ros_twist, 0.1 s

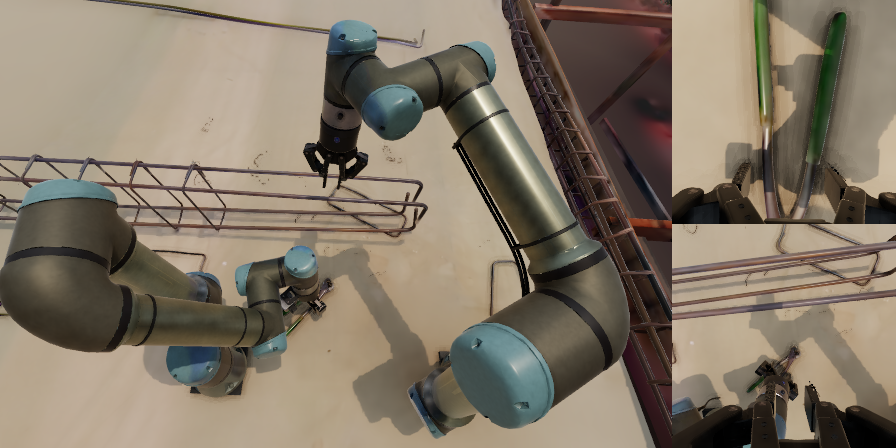R 349 43 433, -12 10 -99, -12 -99 -8, 28. L 201 111 8, -1 0 -100, 70 71 -1, 67. Camera -108 21 1030, 50 1 -86, 4 -100 1

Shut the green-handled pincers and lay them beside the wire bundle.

right_twist: {linear: {x: 0.000, y: 0.000, z: 0.000}, angular: {x: 0.00, y: 0.00, z: 0.00}}
right_gripper: {position: 0.028}
left_twist: {linear: {x: -0.008, y: 0.004, z: 0.005}, angular: {x: 0.00, y: -0.03, z: -0.06}}
left_gripper: {position: 0.067}
